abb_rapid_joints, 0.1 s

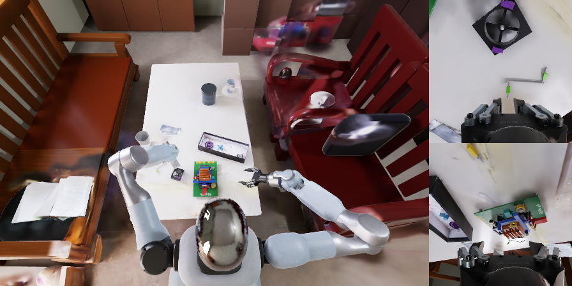R joints 33 6 -84 116 -118 11 28, 424 -161 211, 37 71 -60, -89 45 -1, 78. L joints 127 68 -51 -83 -7 6 33, 610 305 85, 37 24 -90, -59 81 -3, 22. Camera -90 32 1383, 53 -3 -85, -3 -100 2
T_ROB_R: MoveAbsJ [32.6,6.4,-84.4,115.9,-117.9,11.5,27.8], vmax, fine, tool0;
T_ROB_R: g_MoveTo 77.8;
T_ROB_L: MoveAbsJ [127.4,67.6,-51.3,-83.2,-7.2,6.1,32.7], vmax, fine, tool0;
T_ROB_L: g_MoveTo 22.1;

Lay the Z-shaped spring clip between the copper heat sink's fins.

T_ROB_R: g_MoveTo 78.6;
T_ROB_L: MoveAbsJ [127.9,68.2,-50.5,-83.2,-5.7,6.6,32.1], vmax, fine, tool0;
T_ROB_L: g_MoveTo 22.0;
